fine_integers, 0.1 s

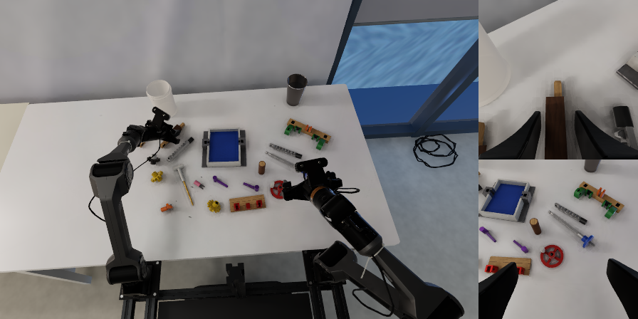R 211 -228 234, 68 10 -73, 16 -99 2, 100. L 569 225 31, 57 -44 -70, -64 -77 -4, 38. Camera -124 -39 979, 49 0 -87, -5 -100 -3
21118,-22809,23367,-28727,-2340,-11378,9980,56938,22468,3051,25326,-9310,10892,3771

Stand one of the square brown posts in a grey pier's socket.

21140,-22791,23385,-28718,-2334,-11391,9980,57364,22323,2124,25393,-9065,10815,3764
